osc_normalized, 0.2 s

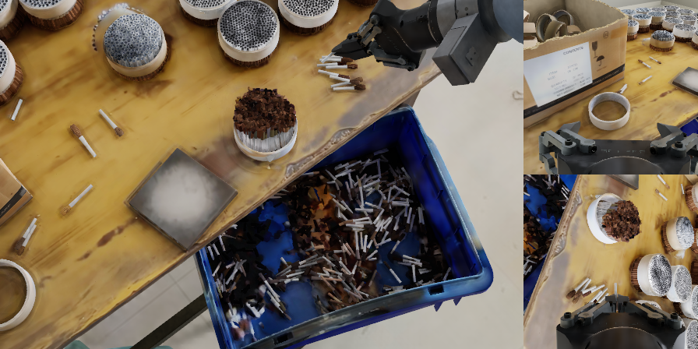R 547 -167 52, 39 50 -77, 64 45 62, 3. L 304 335 80, 79 -21 -57, -25 -97 0, 103. Camera 143 78 904, 31 -11 -95, -33 -95 0

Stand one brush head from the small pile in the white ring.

[-0.019, 0.009, 0.040, -0.207, -0.166, 0.276, 1.00, 0.000, 0.000, 0.000, 0.000, 0.000, 0.000, -1.00]
